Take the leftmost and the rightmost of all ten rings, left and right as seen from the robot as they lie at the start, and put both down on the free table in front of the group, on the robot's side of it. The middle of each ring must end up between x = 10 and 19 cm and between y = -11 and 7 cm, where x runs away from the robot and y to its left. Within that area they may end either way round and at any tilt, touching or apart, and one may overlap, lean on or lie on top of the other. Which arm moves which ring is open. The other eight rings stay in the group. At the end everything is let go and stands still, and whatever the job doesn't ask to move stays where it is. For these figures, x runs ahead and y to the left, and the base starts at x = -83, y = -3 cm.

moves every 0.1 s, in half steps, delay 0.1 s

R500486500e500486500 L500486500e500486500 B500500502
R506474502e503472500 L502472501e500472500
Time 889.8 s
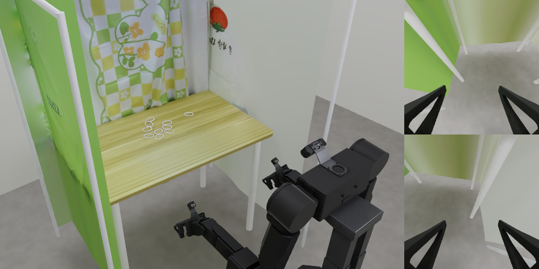C534 R586833655456554572579486559099e662809566 L478834574441553561578515561099e545809477

R506462502e503460500 L502460501e500460500
R504450501e501448498 L502448501e500448500
R504440501e501438498 L502438501e500438500
R504432501e501430498 L502432501e500430500
R503422502e501422498 L502424501e500422500
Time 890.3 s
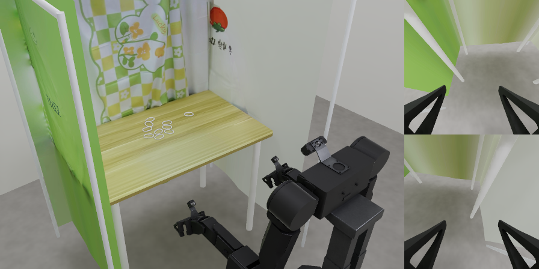C534 R586830655457555572579486559099e662807566 L478831573441554560577515561099e545806477

R502418501e501414498 L502416504e502416501
R502420501e500408497 L502412504e502408501
R503420502e501400496 L500414503e503400502
R503420502e499392494 L502414504e503392502
R503416502e499384494 L503416505e508384503
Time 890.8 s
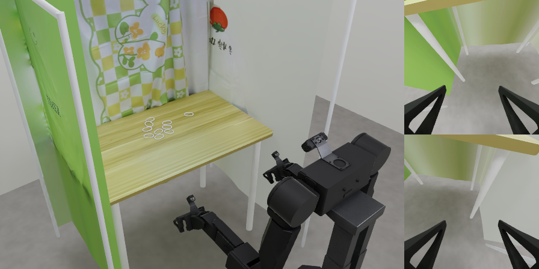C534 R586822654457555572580486559099e662803566 L478823573441555560577515562099e545802476

R500416503e498376493 L505416507e509378505
R500416503e495370491 L505414507e511370506
R499430504e493376489 L504426508e513376505
R501442506e491382488 L501438508e515384507
R501440506e490376487 L502436507e517376508
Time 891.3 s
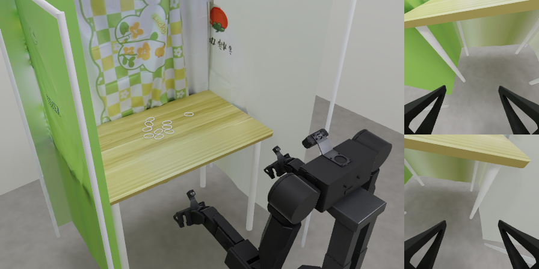C534 R586815654457555572580486559099e663799567 L478816572441555560577515562099e543798475

R502446504e490382487 L502442504e517382508
R501436506e490374487 L502434507e517374508
R502442504e490380487 L502442504e517380508
R501434506e490372487 L502434507e517372508
R501442506e490378487 L502438507e517378508
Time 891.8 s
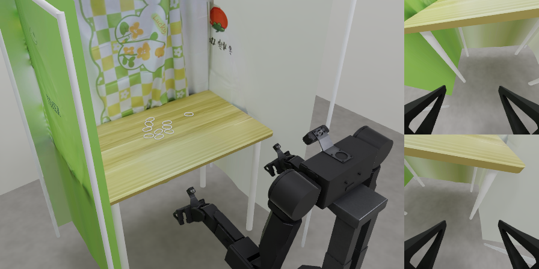C534 R586811654457555572579486559099e663795567 L478812572441555560577515562099e543795475

R501446506e490384487 L502444507e517384508
R501438506e490376487 L502436507e517376508
R502444504e490382487 L502444504e517382508
R501436506e490374487 L502436507e517374508
R502444504e490380487 L502442504e517380508
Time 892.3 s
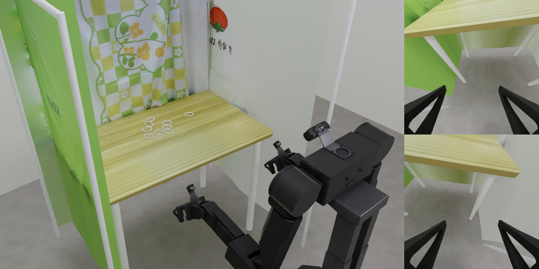C534 R586807654457555572579486559099e663791567 L478809572441554560577515562099e543791475

R501436506e490372487 L502434507e517372508
R501442506e490378487 L502440507e517378508
R501448506e490384487 L502444507e517384508
R501440506e490376487 L502436507e517376508
R502446504e490382487 L503444505e517382508
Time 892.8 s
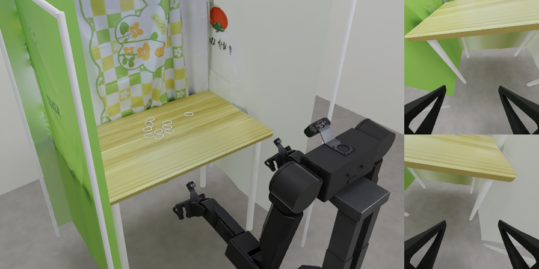C534 R586803654456554572579486559099e663787567 L478805572441554560577515562099e543787475

R502436504e490374487 L502436507e517374508
R502442504e490380487 L503442505e517380508
R501436506e490372487 L502434507e517372508
R501442506e490378487 L502440507e517378508
R501446506e490384487 L502444507e517384508
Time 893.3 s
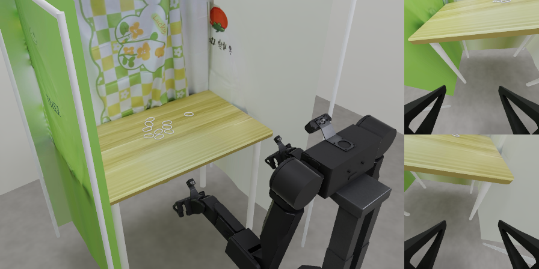C534 R586799654457555572579486559099e663783567 L478801572441555560577515562099e543783475

R501438506e490376487 L502436507e517376508
R502444504e490382487 L502444504e517382508
R501438506e490376487 L503438505e517376508
R501446506e490382487 L502444504e517382508
R501450506e491388488 L503450505e517388508
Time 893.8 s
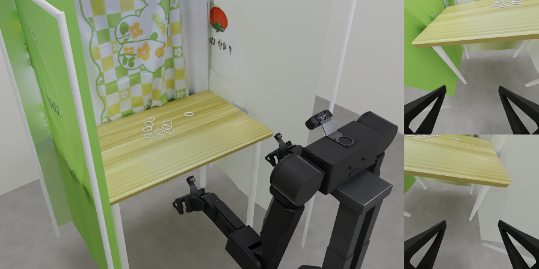C534 R586795654457554572579486559099e663780567 L478797572441554560577515562099e543779475

R502456504e490394487 L503456505e517394508
R502464504e490400487 L502460504e517400508
R505466504e491404488 L502468501e515406507
R506468502e493410489 L503472500e515412507
R503466502e493416489 L503468502e515418507
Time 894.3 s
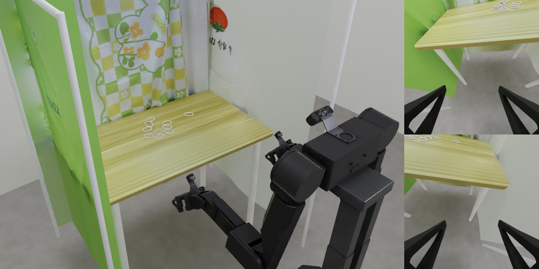C534 R586794655456554572579486559099e663776567 L478795573441553561577515562099e544776475

R502468501e493422489 L503468502e514424508
R503468500e493428489 L500466500e511428506
R501466498e493434489 L500466497e508434503
R501466498e495440491 L497464498e508438503
R500466500e495444493 L498466499e506444502
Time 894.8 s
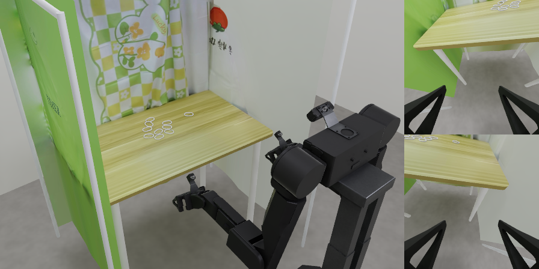C534 R586794655456554572580486559099e663773566 L478795573441554561578515561099e544772476

R502466501e498450496 L500466500e505450504
R500466500e498456496 L500466500e502456501
R500466500e500462497 L502466501e502462501
R500470500e500468497 L500470500e502466501
R500476500e500472497 L500476503e502472501
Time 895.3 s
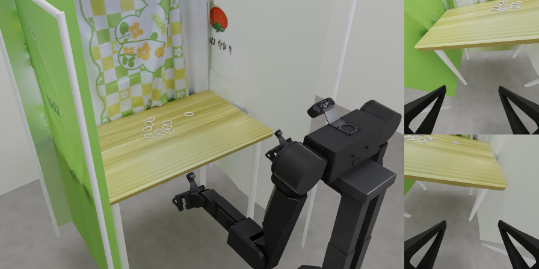C534 R586792655457554572580486559099e662769566 L478793573441554560577515561099e545769476

R500482500e498478499 L499482502e502478501
R500488500 L500488500
R497492500 L500492500
R497496500 L499492502
L499494502
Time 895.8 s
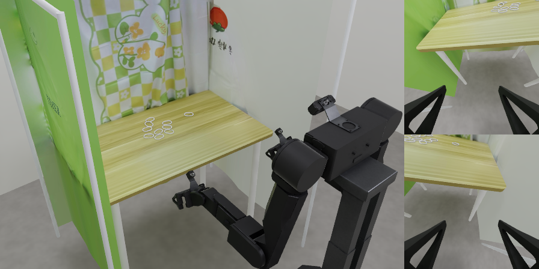C534 R586790655457554572580486559099e662767566 L478791573442554560577515561099e545767477

L499494502
R498496499 L500496500
L499496502
L499496502
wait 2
B505501500
B510501500
B515501500
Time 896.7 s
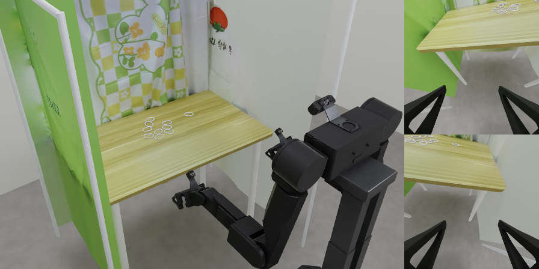C534 R586790655457554572580486559099e662767566 L478791573441554561577515561099e545767477

B519502500
B520502500
B521502500
B521502500
B520502500
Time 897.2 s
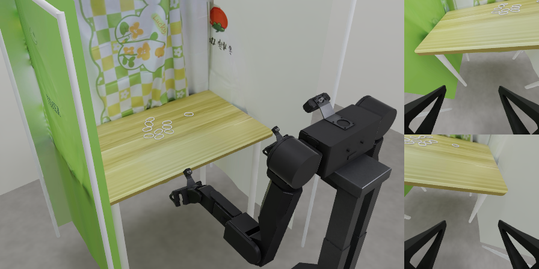C534 R583790659457554572580486559099e659767570 L474791577441554561577515561099e541767481

B520502500
B520502500
B520502500
B520502500
B520503500
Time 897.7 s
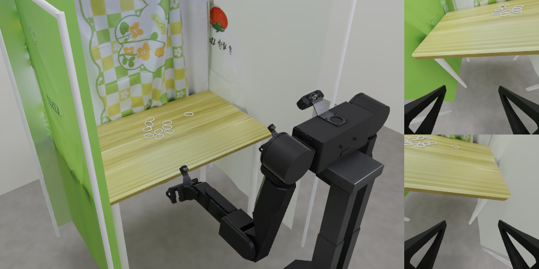C534 R579790664457554572580486559099e655767575 L470791582441554561577515561099e537767485

B520503500
B521503500
B521502500
B521502500
B520502500
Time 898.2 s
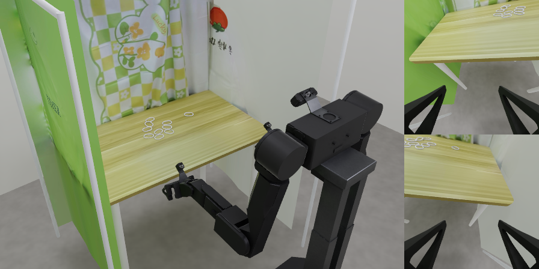C534 R574790668457554572580486559099e651767579 L466791586441554561577515561099e533767490

B520502500
B520502500
B520502500
B520502500
B520502500
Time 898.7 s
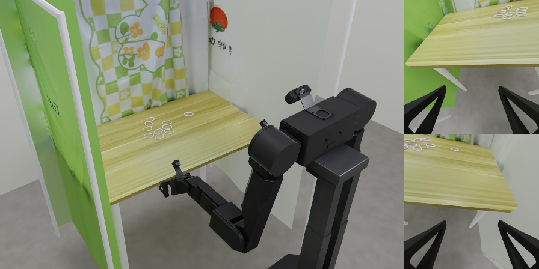C534 R570790673457554572580486559099e647767584 L462791591441554561577515561099e529767494

B520502500
B520502500
B521503500
B521503500
B521503500
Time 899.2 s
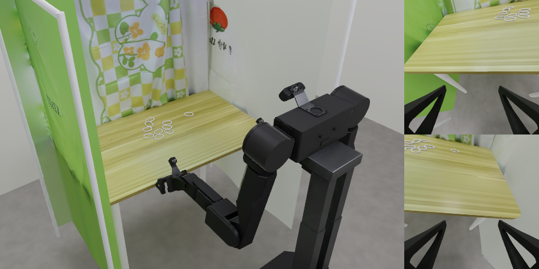C534 R566790678457554572580486559099e642767588 L458791596441554561577515561099e525767499

B520502500
B520502500
B520502500
B520502500
B520502500
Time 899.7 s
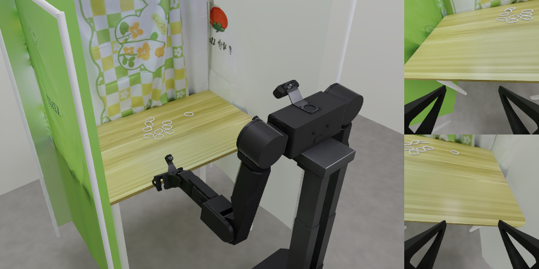C534 R562790682457554572580486559099e638767593 L454791600441554561577515561099e521767504

B520502500
B520502500
B520502500
B520503500
B521503500
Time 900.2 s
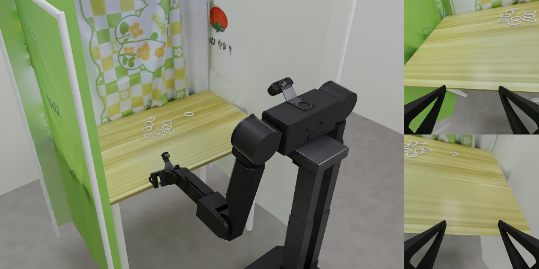C534 R558790687457554572580486559099e634767597 L450791605441554561577515561099e517767508

B521503500
B521502500
B520502500
B520502500
B520502500
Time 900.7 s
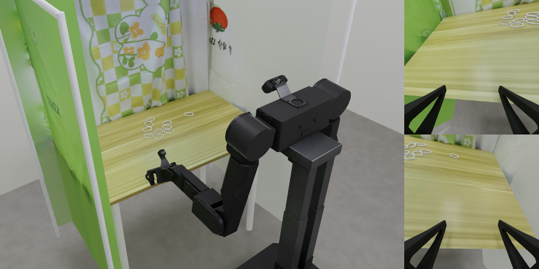C534 R554790691457554572580486559099e630767602 L446791609441554561577515561099e513767513

B520502500
B520502500
B520502500
B520502500
B520502500
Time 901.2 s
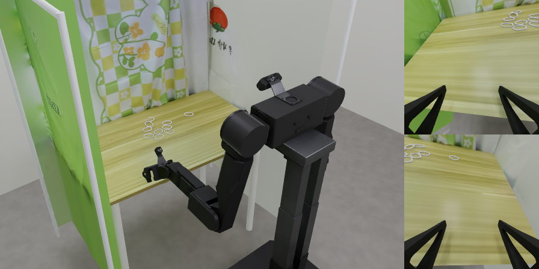C534 R550790696457554572580486559099e626767607 L442791614441554561577515561099e509767517

B520502500
B521503500
B521503500
B521503500
B520502500
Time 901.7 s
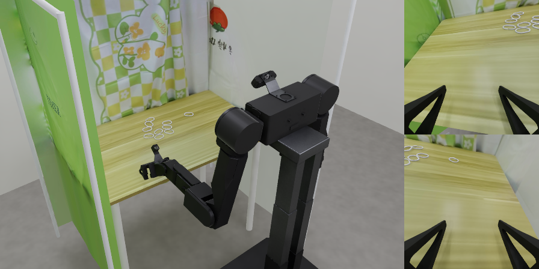C534 R546790700457554572580486559099e622767611 L437791619441554561577515561099e504767522

B520502500
B520502500
B520502500
B520502500
B520502500
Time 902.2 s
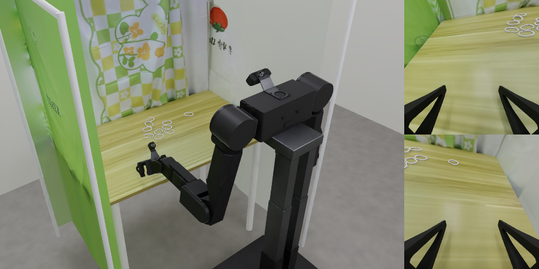C534 R541790705457554572580486559099e618767616 L433791623441554561577515561099e500767526

B520502500
B520502500
B521503500
B521503500
B521503500
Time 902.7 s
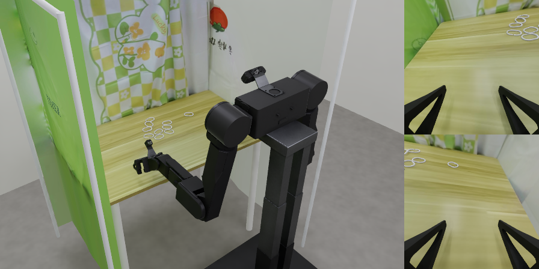C534 R537790710457554572580486559099e613767621 L429791628441554561577515561099e496767531

B520502500
B520502500
B520502500
B520502500
B520502500
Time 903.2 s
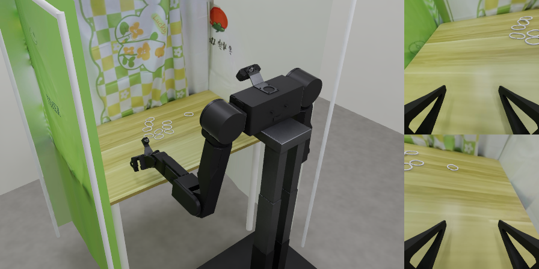C534 R533790714457554572580486559099e609767625 L425791632441554561577515561099e492767536

B520502500
B520502500
B520502500
B520502500
B521503500
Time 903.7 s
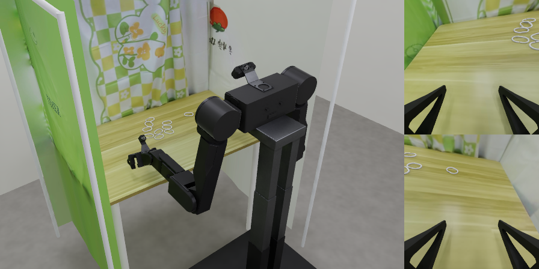C534 R529790719457554572580486559099e605767629 L421791637441554561577515561099e488767540

B521503500
B521503500
B521502500
B520502500
B520502500
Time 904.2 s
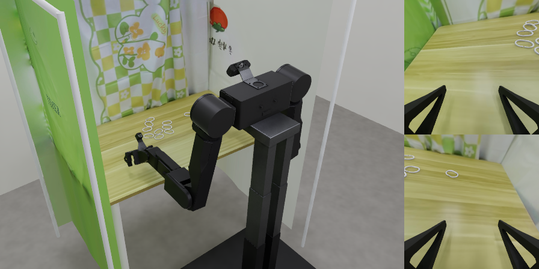C534 R524790724457554572580486559099e601767635 L416791642441554561577515561099e483767545

B520502500
B520502500
B520502500
B520502500
B520502500
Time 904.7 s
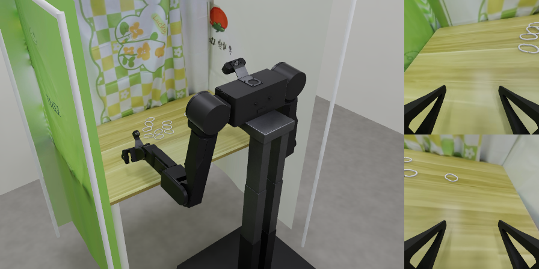C534 R521790728457554572580486559099e597767639 L413791646441554561577515561099e480767549

B520502500
B520503500
B520503500
B520503500
B521502500
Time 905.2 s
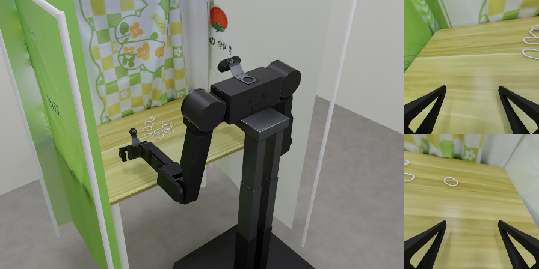C534 R517790732457554572580486559099e593767643 L409791651441554561577515561099e476767554

B521502500
B521502500
B520502500
B520502500
B520502500
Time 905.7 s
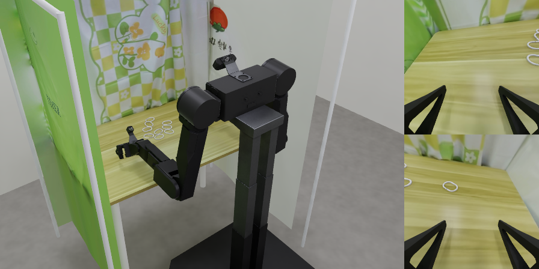C534 R513790737457554572580486559099e589767648 L404791655441554561577515561099e471767558

B520502500
B520502500
B520502500
B520503500
B520503500
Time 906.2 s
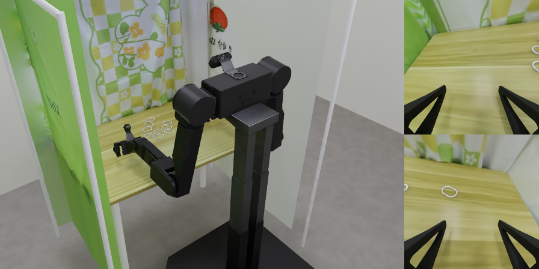C534 R509790742457554572580486559099e585767652 L400791660441554561577515561099e467767563

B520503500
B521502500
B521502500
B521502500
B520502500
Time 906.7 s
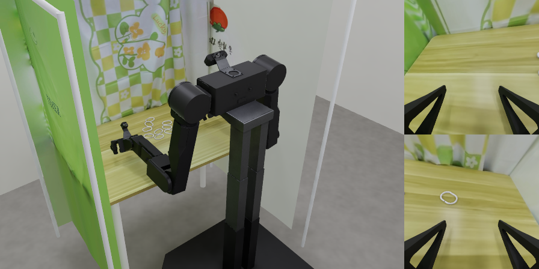C534 R504790746457554572580486559099e581767657 L396791664441554561577515561099e463767568

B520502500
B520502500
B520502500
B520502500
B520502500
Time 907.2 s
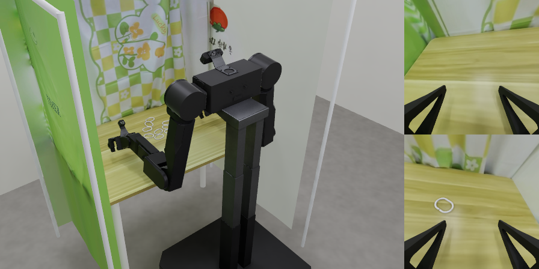C534 R500790751457554572580486559099e577767662 L392791669441554561577515561099e459767572

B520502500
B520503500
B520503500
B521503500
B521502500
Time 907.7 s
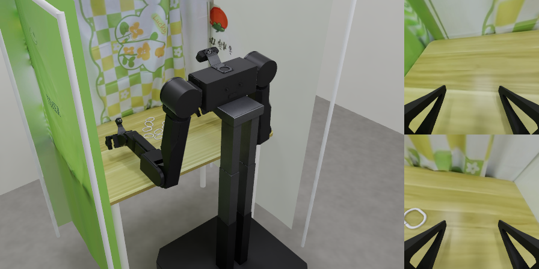C534 R496790755457554572580486559099e573767666 L388791673441554561577515561099e455767577

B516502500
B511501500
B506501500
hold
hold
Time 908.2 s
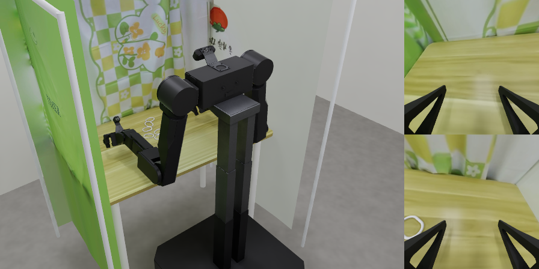C534 R493790758457554572580486559099e570767669 L385791677441554561577515561099e452767580

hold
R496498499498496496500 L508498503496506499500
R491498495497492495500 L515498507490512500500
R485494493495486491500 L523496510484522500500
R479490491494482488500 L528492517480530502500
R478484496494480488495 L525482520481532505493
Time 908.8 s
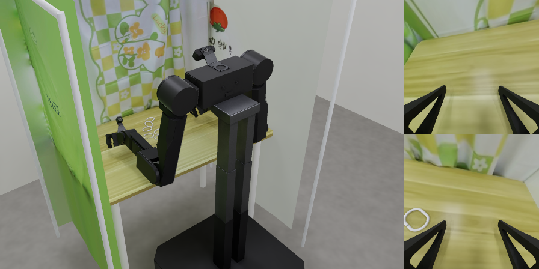C534 R492793755455560566575484565099e570767670 L390794677449561561584519551099e450766579

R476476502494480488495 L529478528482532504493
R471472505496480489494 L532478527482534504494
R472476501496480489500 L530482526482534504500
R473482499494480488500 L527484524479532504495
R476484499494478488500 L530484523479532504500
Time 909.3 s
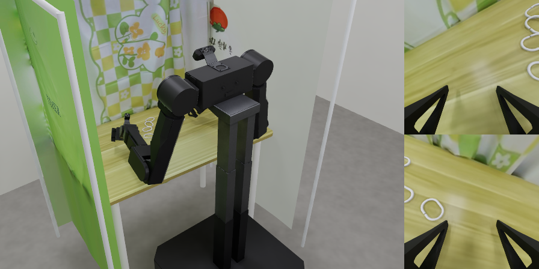C534 R486793750453572552560483578092e570765677 L398794682467573560594526520089e440762579

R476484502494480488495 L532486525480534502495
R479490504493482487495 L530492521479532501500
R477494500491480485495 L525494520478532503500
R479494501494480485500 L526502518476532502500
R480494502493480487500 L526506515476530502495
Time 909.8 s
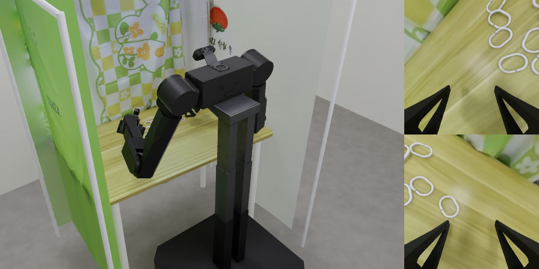C534 R480792746453581536542484589086e568762685 L408791687484583553595527486084e430758586

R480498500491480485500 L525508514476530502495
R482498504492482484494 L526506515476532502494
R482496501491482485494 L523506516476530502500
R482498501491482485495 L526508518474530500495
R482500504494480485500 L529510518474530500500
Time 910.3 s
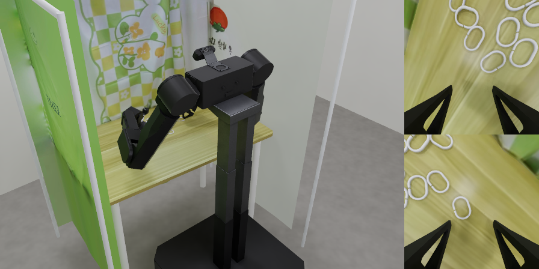C534 R475793742459589520523488597080e563759693 L415793690495593537586522455075e423752596

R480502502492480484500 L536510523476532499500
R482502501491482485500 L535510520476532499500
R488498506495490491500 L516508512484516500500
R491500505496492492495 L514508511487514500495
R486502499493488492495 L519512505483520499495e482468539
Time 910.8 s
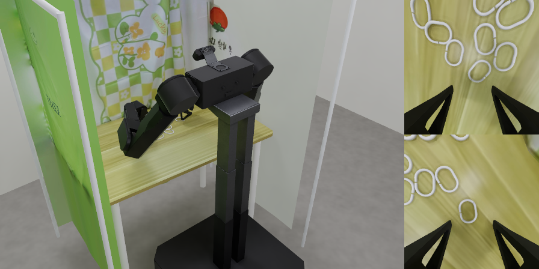C534 R472795740467594509507493599078e557755700 L422794694502598521573513433071e419747609

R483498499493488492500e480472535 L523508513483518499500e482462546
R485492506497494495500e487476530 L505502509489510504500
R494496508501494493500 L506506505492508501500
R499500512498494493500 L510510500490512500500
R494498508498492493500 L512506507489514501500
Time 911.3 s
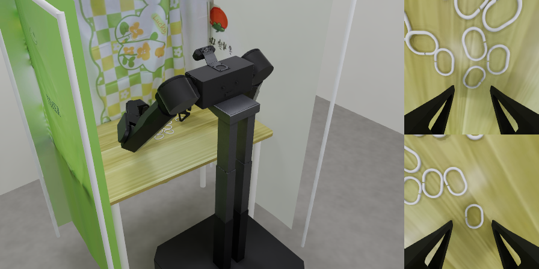C534 R469796737471596502499497600074e554752704 L426796695504599511564506424067e417742616

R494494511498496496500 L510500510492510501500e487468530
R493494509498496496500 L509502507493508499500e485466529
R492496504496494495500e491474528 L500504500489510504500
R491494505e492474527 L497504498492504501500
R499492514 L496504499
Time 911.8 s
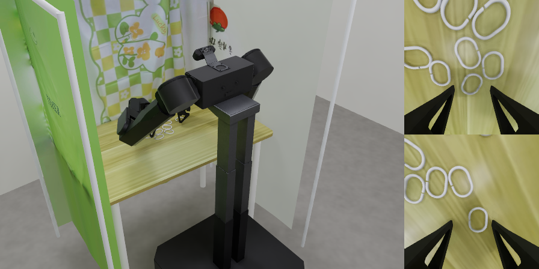C534 R467798735475597497493501600074e551750707 L428797697505600504557501418067e416738622

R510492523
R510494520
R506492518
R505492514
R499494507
